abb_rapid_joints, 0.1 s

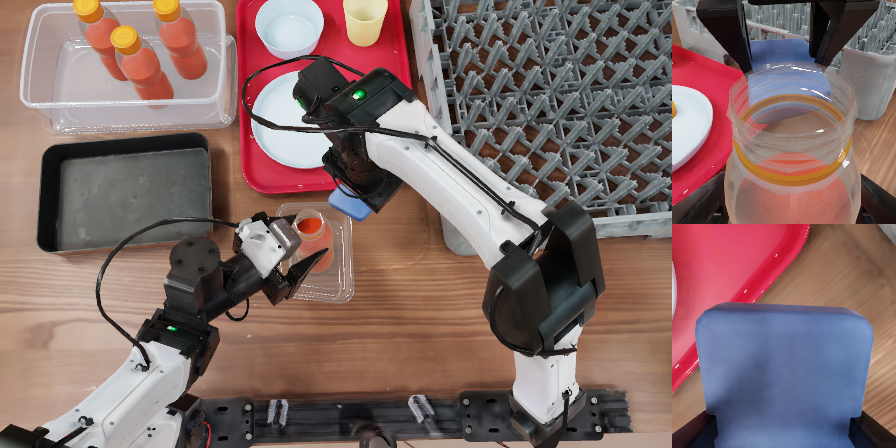R joints 39 117 104 -77 5 81, 321 -23 131, 6 -8 -100, -69 -73 2, 50. L joints -22 66 9 35 33 11, 247 65 127, 55 -78 -29, -81 -58 2, 60. Camera 24 31 890, 30 -1 -95, -3 -100 0
T_ROB_R: MoveAbsJ [38.5,116.6,103.9,-77.1,5.3,80.8], vmax, fine, tool0;
T_ROB_R: g_MoveTo 50.1;
T_ROB_L: MoveAbsJ [-21.7,65.8,9.0,34.8,32.7,11.4], vmax, fine, tool0;
T_ROB_L: g_MoveTo 59.7;

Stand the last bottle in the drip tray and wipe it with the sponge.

T_ROB_R: MoveAbsJ [39.6,117.0,105.0,-77.4,5.8,86.1], vmax, fine, tool0;
T_ROB_R: g_MoveTo 39.6;
T_ROB_L: MoveAbsJ [-21.5,69.8,7.5,41.0,33.8,11.6], vmax, fine, tool0;
T_ROB_L: g_MoveTo 48.5;
